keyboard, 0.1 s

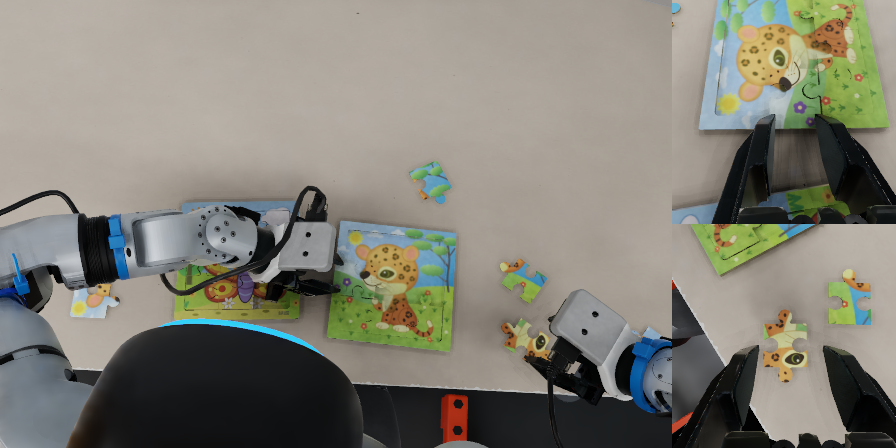R 233 639 73, -47 81 35, 60 0 80, 49. L -3 658 152, 74 66 -9, -12 -1 -99, 29. Camera 672, 0 95 31, 100 0 0

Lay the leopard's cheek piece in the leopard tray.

R> a1 s1 e4 x1
